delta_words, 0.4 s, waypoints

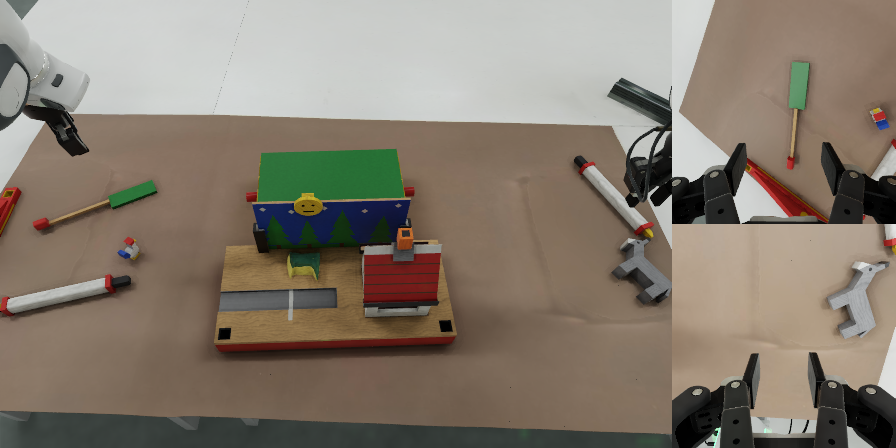R 516 562 445, 0 100 0, 100 0 4, 40. L -495 574 605, -15 94 30, 51 33 -80, 69. Camera 827, 0 82 57, 100 0 0

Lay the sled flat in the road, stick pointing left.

R right 0 tipaway 0 open 1 L left 20 down 79 away 9 tipnear 11 cw 1 tipleft 3 close 1
